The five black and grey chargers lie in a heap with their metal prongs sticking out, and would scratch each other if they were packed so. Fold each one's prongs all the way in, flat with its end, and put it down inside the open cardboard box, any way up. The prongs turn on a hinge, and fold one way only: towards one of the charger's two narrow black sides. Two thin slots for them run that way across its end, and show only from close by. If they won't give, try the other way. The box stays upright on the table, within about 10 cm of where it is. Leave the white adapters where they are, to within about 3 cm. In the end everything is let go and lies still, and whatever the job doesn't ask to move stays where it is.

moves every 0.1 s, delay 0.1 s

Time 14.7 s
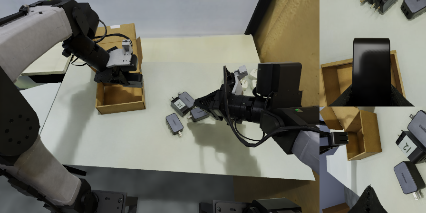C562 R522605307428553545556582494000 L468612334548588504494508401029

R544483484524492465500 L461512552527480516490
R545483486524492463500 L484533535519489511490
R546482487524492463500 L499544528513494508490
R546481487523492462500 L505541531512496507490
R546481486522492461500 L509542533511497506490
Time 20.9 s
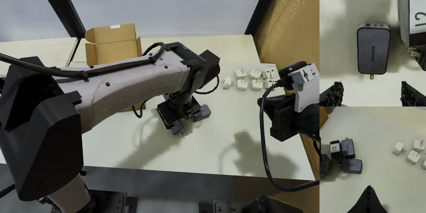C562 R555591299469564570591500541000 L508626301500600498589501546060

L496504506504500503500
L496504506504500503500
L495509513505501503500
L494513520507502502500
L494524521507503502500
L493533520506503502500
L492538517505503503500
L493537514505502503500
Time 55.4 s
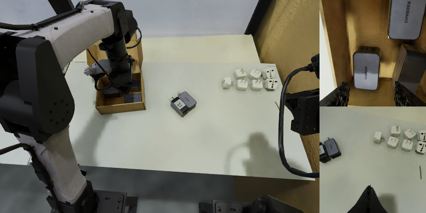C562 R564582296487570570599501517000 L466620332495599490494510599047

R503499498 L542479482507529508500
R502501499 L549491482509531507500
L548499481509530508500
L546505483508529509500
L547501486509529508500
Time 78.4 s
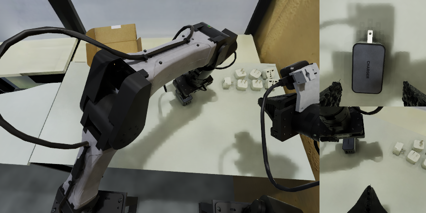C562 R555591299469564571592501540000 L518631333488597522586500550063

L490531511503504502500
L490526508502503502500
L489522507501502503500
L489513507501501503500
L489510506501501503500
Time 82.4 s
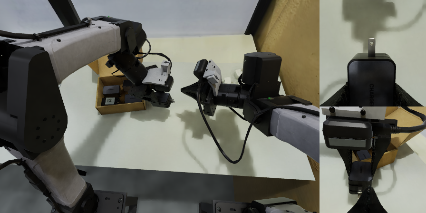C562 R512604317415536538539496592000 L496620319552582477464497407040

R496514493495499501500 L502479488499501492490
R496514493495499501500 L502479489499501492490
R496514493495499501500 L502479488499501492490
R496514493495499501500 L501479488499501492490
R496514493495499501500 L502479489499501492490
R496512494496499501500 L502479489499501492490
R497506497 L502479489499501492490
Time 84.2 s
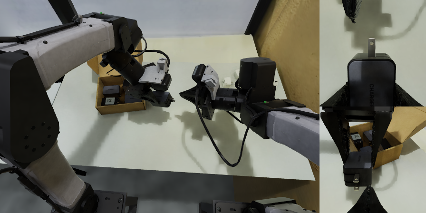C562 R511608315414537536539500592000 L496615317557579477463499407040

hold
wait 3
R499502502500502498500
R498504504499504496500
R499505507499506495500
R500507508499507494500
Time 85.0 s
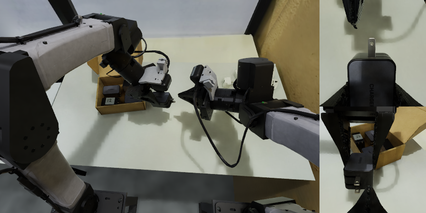C562 R509608315414538535538500592000 L496615316557578476463499407040

R500507508499507493500
R499507508499507494500
R500507505499506495500
R501507503498505495500
R501507501498504496500
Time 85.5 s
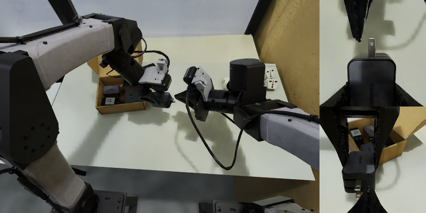C562 R507610315417542537541500591000 L496615316557578476463499407040

R500507500497503496500
R500508499496502496500
R501506497497501497500
R500505495497499498500
R499504492497497499500
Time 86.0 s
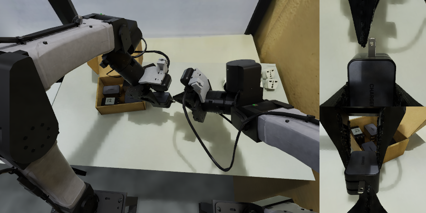C562 R506611314418543537541500591000 L496615316557578476463499407040

R497504490497496499500
R496503488497494500500
R495503487497494500500
R494503487496494500500
R494506490496497498500
R494508493495500496500
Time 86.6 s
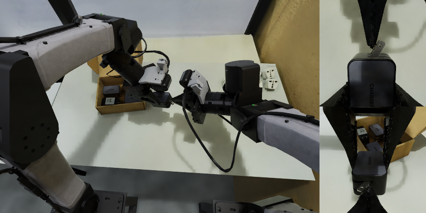C562 R504611312416543533537502593000 L496615316557578476463499407040

R494507497497502496500
R496506501498504495500
R497504505500505495500
R499502506500505496500
R497502505501504496500 L501498499
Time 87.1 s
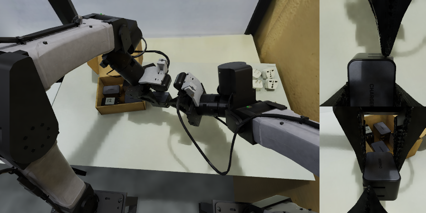C562 R502612311417546532537502593000 L496616317556579477463499407040

R495501503501503496500 L502498499
R493502502501503496500 L502498499
R500500500500500500500 L503497498498501497490
R500500500500500500500 L505496497498501497490
L506496497498501497490
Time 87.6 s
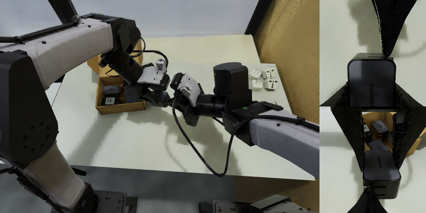C562 R501613311419547534539501592000 L495616317555580478464499407040

L505496497498501497490
L505496497498501497490
R506497497 L493491500499497504490
R512493495 L481486503499493511490
R528485488499501499500 L463474504500486519490
R543477482499503498500 L447464505502481525490
R556472478497508495500 L432468516505476528490
R559474475493511493500 L425479526506473529490
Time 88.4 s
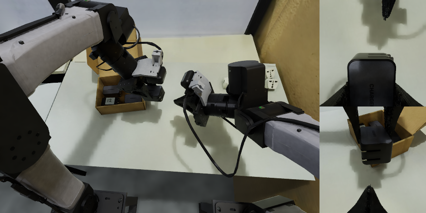C562 R511606309420547538543500590000 L486606320548587489477500403040

R560477475489518491500 L428516538503474527490
R561476477488523489500 L433548545500476525490
R563477477488529489500 L448561541500481520490
R567480479488534489500 L461568536500485517490
R567483479490536491500 L480564521500491513490
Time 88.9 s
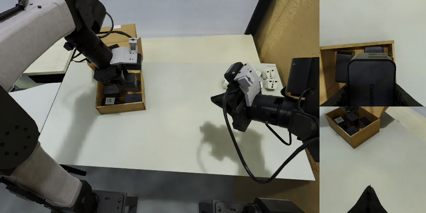C562 R535596304439556556569502573000 L467614332531595502503501400040

R566483480491537493500 L494557512500496509490
R552486483493531495500 L499552505500498508490
R539487486495524496500 L500550502498499508490
R523492489496515497500 L499544499497499508490
R515493492498510497500 L496539499497499508490
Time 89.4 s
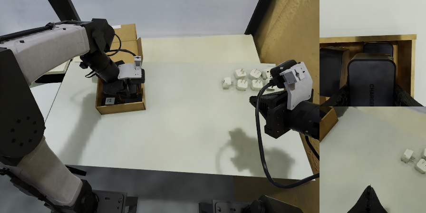C562 R553592300463562569589502546000 L468629332529596502505501400040

R509492494499506497500 L492531499497499508490
R508491495500505497500 L490525498496499508490
R508491495500505497500 L490512498498500508514
R508491495500505497500 L490503497499501508511
R508491495500505497500 L490503497499501508508
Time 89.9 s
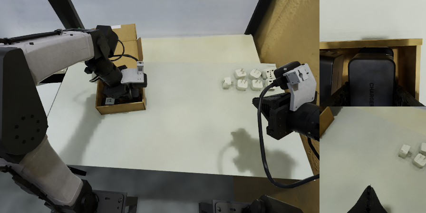C562 R553593300464563569590503544000 L468631331529596502505501400046

R508491495500504497500 L490503497499501508500
R508491495500504497500 L491490501501499507500
R508491496500504497500 L491476505504498507500
R507490496501504497500 L492461504503499506500
R506490496501504497500 L493452502502499505500
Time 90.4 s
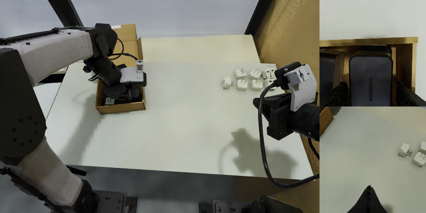C562 R553593300464563569590504544000 L468626332529596505505504400050

R506490496501504497500 L492453489496499506507
R506490496501504497500 L490459474490499507507
R507490496501504496500 L487463470490499506514
R507490496501504496500 L486463472493499505510
R507490496501504496500 L486471479496499505509
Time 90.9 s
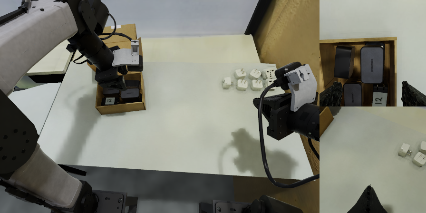C562 R553593300464563569590504544000 L468609330528596504505503400064

R506490496501503496500 L487479485498499504500
R506490496501503497500 L489491491498499504500
R506491497501503497500 L490498495497499504500
R505494497500503498500 L491500498498499504500
R505494497500503497500 L491500500499499504500
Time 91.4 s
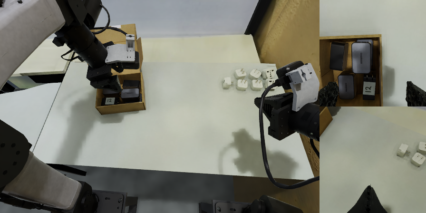C562 R554592300465563569590503543000 L467602325528596503505501400070

R505494497500503497500 L491500501499499504500
R505494497500503498500 L491500501499499504500
R504493497500502498500 L491500501499499504500
R504493497 L491500502499499504500
R504493497 L492500502499499504500
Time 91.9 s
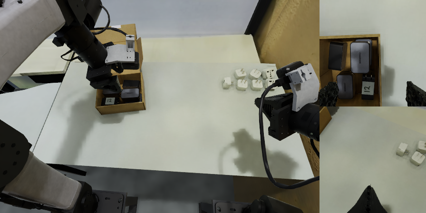C562 R554592299466564569590502543000 L467602325528596502505501400070

R504494498 L492501502499499504500
R504494498 L492503501499499504500
R504494498501502498500 L492504501499499504500
R504494498501502498500 L492503502499499504500
R504494498501502498500 L492503502499499504500
R504494498 L492504502499499504500
R504494498501502498500 L492504502499499504500
R504494498 L492503502499499504500
R503496498 L492504502499499504500
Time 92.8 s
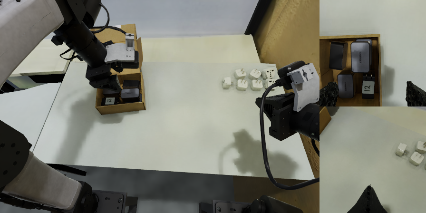C562 R554591299467563570591501542000 L467601325528596503505501400070

R502499499 L492503502499499504500
L492503502499499504500
L492503502499499504500
L492503502499499504500
L492504502499499504500
L492504502499499504500
L494504501499499503500
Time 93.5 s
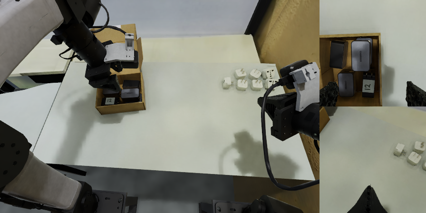C562 R555591299468563570591501541000 L466601325527596503505502400070

L495504501
L495504501
L495504501
L495504501
L496504501
L496504501
L497504501
L497504501
L497504501
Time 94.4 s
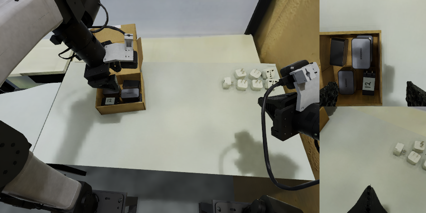C562 R555591299468563570591501541000 L465601325526597503505502400070

L498503501
L498503501
L498503501
L499503501
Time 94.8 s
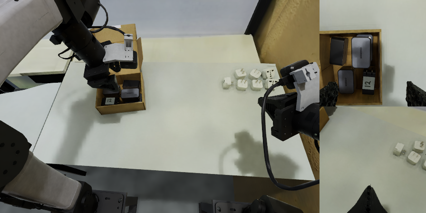C562 R555591299468563570591501541000 L465601325525597503506502400070

done
